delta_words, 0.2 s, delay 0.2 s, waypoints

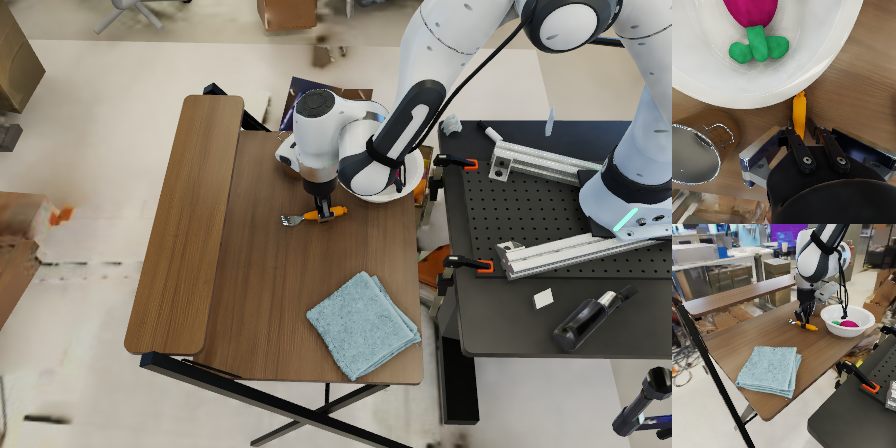R -32 1039 678, 2 100 -1, 22 -1 -98, 31. Camera 1057, 0 85 53, 100 0 0

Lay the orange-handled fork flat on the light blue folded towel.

R down 1 away 1 ccw 1 tipleft 1 close 31
